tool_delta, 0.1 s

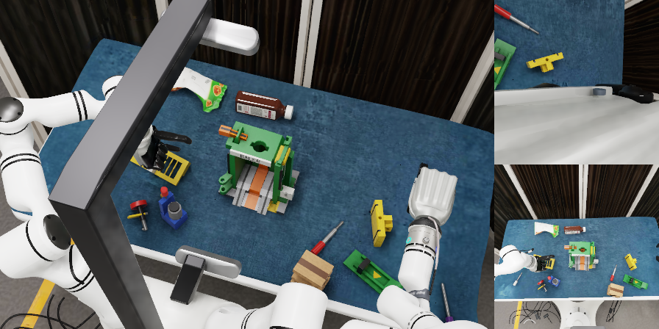R 363 1221 639, -15 84 52, 27 -47 84, 40, tips -14 73 141, -26 129 140, -27 81 80, -45 84 77, -63 89 72. L -159 1324 814, 89 37 24, -43 87 24, 69, tips 12 61 144, 24 145 142, 30 85 81, 49 88 78, 67 93 74. Camera 1502, 0 87 50, 100 0 0

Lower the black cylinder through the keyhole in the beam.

R500500500500500500506t500501500i500499500m500500500l500500500 L507518469489502510507t500500500i500500500r500500500
